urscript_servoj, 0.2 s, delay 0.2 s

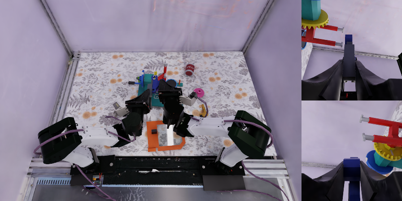R joints 59 87 41 45 65 79, 320 -30 256, 100 -8 1, -1 -19 -98, 24. L joints -69 81 27 51 -60 -104, 278 45 239, 100 -6 1, 0 22 98, 18. Camera -194 15 965, 51 2 -86, 1 -100 -1
servoj([1.0239, 1.5263, 0.7120, 0.7888, 1.1282, 1.3806]) # right
rq_move(183) # right
servoj([-1.1983, 1.4144, 0.4695, 0.8854, -1.0512, -1.8131]) # left
rq_move(201) # left

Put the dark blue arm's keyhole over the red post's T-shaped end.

servoj([1.0234, 1.5179, 0.7110, 0.7818, 1.1093, 1.3840]) # right
rq_move(255) # right
servoj([-1.2227, 1.3700, 0.4593, 0.8297, -1.0664, -1.8160]) # left
rq_move(255) # left
